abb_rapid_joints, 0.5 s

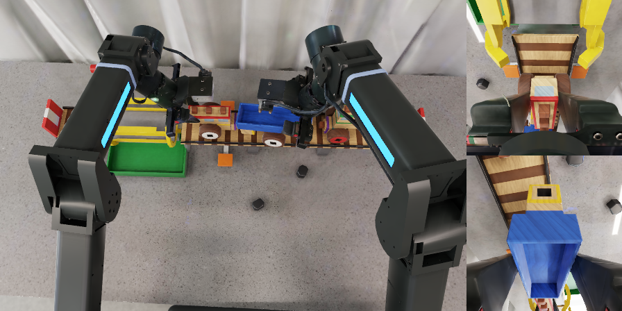R joints 10 134 112 -61 -18 -67, 462 -111 175, 5 33 -94, -98 20 1, 52. L joints -8 153 137 -71 30 84, 499 92 139, -4 -51 -86, 100 -5 -2, 31. Camera 150 3 845, 33 1 -94, -1 -100 -1
T_ROB_R: MoveAbsJ [10.2,133.6,111.9,-61.1,-18.5,-66.6], vmax, fine, tool0;
T_ROB_R: g_MoveTo 51.9;
T_ROB_L: MoveAbsJ [-8.2,153.3,137.3,-71.4,30.1,84.0], vmax, fine, tool0;
T_ROB_L: g_MoveTo 31.3;

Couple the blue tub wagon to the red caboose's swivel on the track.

T_ROB_R: MoveAbsJ [10.6,135.9,114.5,-60.1,-16.6,-65.4], vmax, fine, tool0;
T_ROB_R: g_MoveTo 11.4;
T_ROB_L: MoveAbsJ [-8.5,152.5,136.4,-71.0,30.4,83.8], vmax, fine, tool0;
T_ROB_L: g_MoveTo 0.0;
